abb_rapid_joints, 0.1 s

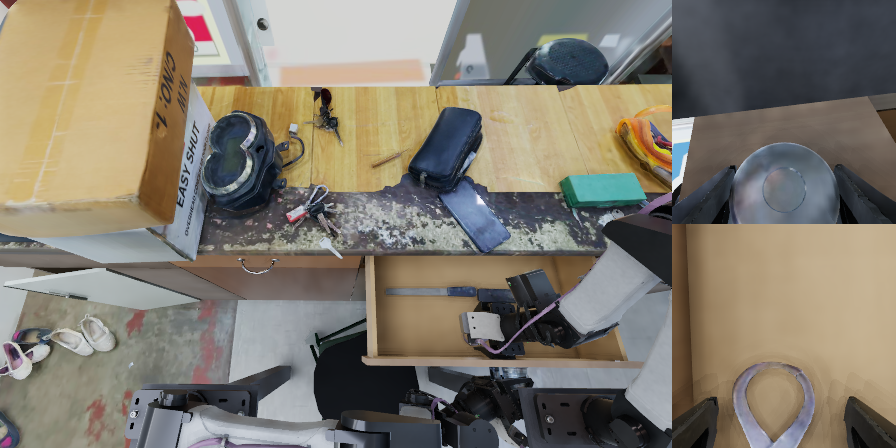R joints 17 130 17 27 -21 -71, 140 -234 44, -4 36 -93, 100 0 -5, 65. L joints -94 174 97 68 -29 89, 41 -279 94, 42 -90 -13, 0 15 -99, 49. Camera 110 90 797, 37 1 -93, 1 -100 -1
T_ROB_R: MoveAbsJ [17.2,130.4,17.1,27.1,-20.9,-71.4], vmax, fine, tool0;
T_ROB_R: g_MoveTo 64.9;
T_ROB_L: MoveAbsJ [-93.7,173.6,96.6,68.1,-28.6,89.1], vmax, fine, tool0;
T_ROB_L: g_MoveTo 49.5;

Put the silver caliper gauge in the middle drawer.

T_ROB_R: MoveAbsJ [17.4,128.6,18.0,27.4,-21.1,-71.1], vmax, fine, tool0;
T_ROB_R: g_MoveTo 65.9;
T_ROB_L: g_MoveTo 30.0;
